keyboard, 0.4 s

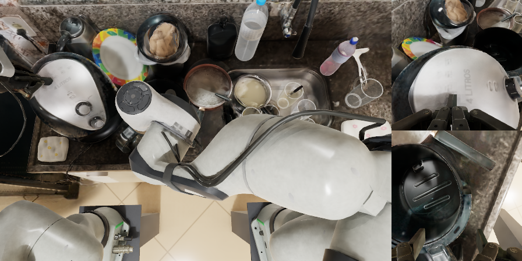R -135 776 241, -5 99 12, 32 13 -94, 74. L -435 653 347, 46 81 35, 60 0 -80, 1. Camera 974, 0 96 29, 100 0 0

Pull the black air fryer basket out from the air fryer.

R> d9 f9 s1 k3 e3 l1 x1 L> x1
